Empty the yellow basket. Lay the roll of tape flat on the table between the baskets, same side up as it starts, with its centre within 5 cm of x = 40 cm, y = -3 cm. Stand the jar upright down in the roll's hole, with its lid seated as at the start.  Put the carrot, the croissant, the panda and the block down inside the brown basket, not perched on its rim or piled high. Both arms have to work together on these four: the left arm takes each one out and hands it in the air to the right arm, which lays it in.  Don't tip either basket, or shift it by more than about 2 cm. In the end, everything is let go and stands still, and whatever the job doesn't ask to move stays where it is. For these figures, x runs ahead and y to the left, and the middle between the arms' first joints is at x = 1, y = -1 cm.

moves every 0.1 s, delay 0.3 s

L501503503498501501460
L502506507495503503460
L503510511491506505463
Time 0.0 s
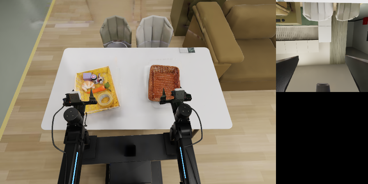C562 R547683352489509599401499489095 L422678347492508599400498492094

L504512512489509507483
L505515513487511509494
L506517513486512510500
L506519513486512510500
L506520513485512509500
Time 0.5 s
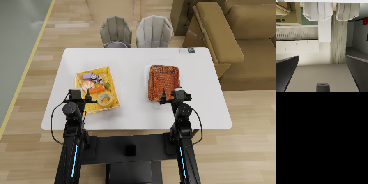C562 R547683352489509599401499489095 L422683351498524597400492500044

L505522512485512509500
L504524512485512510500
L504527511484511510500
L505527511484511510500
L504528510484511509500
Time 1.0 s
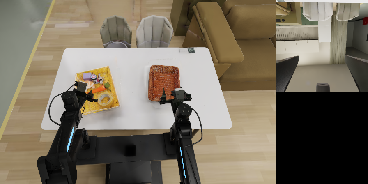C562 R547683352489509599401499489095 L424693358510549587404481522044

L503529510484511509500
L503529510483511510500
L503529510483511510500
L502530508483510510500
L502531507483510509500
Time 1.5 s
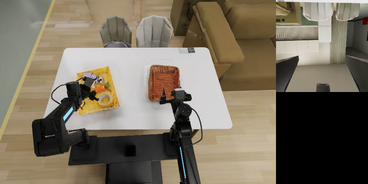C562 R547683352489509599401499489095 L426706364515572568413477544044

L502532507482511509500
L503531507482511509500
L503531506482511510500
L502531505482511510500
L502531504481510509500
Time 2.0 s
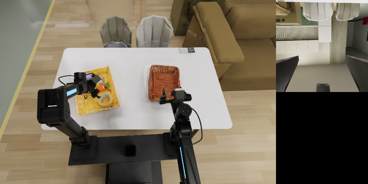C562 R547683352489509599401499489095 L427718371513589544426480564044

L501531503481510509500
L502531502481510509500
L501529500483509508500
L500521496488506505500
L500518494492503503500
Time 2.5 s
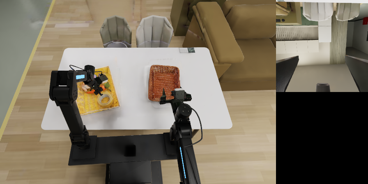C562 R547683352489509599401499489095 L428731378504598517440489579044

L500517496494502502500
L501517496495501501500
L500514496496501500500
L501510496496501500500
L501510495497500500500
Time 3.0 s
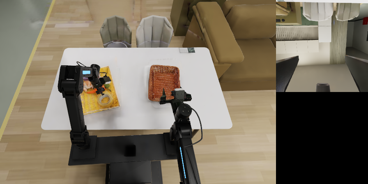C562 R547683352489509599401499489095 L429740380499600505447495585044

L501511495
L500513494
L500513495
L500511495
L500508495
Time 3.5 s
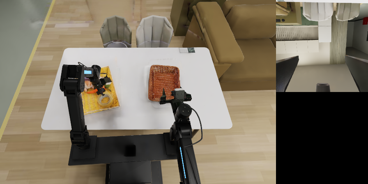C562 R547683352489509599401499489095 L429743380498600503448496585044

L500506495
L500505495
L500505494
L500506494
L500504495
L501502497
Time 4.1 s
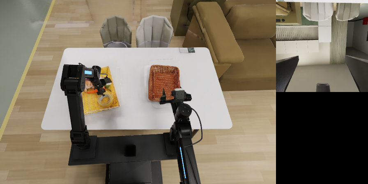C562 R547683352489509599401499489095 L429745380498600503448496585044

hold
hold
L502510499
L503517499
L502514500
L501511502
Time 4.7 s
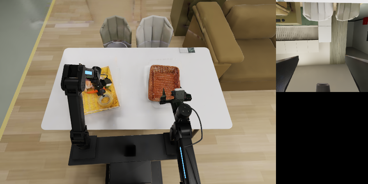C562 R547683352489509599401499489095 L429746379498600502448498585044

L501511503
L501512501
L501510501
L501507501
L501506501
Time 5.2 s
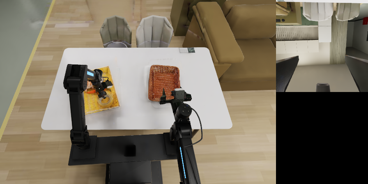C562 R547683352489509599401499489095 L429753378498600501448498585044

L501506501
L501507501
L501507501
L501504501
hold
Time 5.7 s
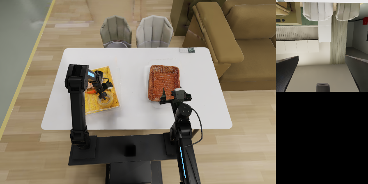C562 R547683352489509599401499489095 L430757378498600501448498585044

hold
hold
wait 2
L500500500500500500460
L500500500500500500460
L500500500500500500471
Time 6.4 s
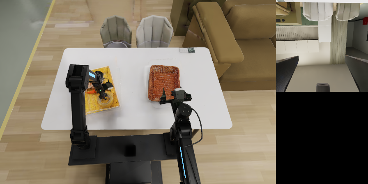C562 R547683352489509599401499489095 L430758378498600501448498585044

L500500500500500500482
L499500500499500500482
L499500500499500500482
hold
hold
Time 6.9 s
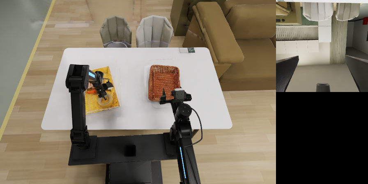C562 R547683352489509599401499489095 L430758379498600501448498585019

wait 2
L500497499
L500494499
L500476499
L500459500
L507445505501501500490
L514442505
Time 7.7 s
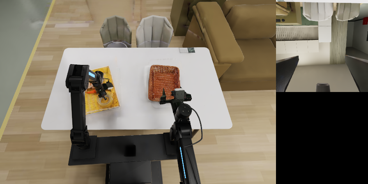C562 R547683352489509599401499489095 L430757378498600500448499585019

L525456504500504500490
L531471504499505500490
L523486502499503500490
L523492504499502500490
L528495507500503500490
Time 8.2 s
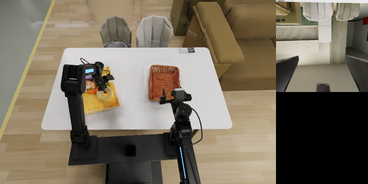C562 R547683352489509599401499489095 L436735381499600502451498587019

L536496509501505500490
L539497508500506500490
L537498508500505500490
L535498508500504501490
L535498508500504501490
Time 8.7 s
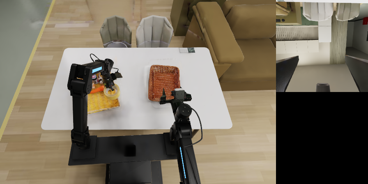C562 R547683352489509599401499489095 L450733385499600502458498591019

L536498508500505500490
L535498508500505500490
L535498508500505501490
L536499507500505501490
L536500506499505500490
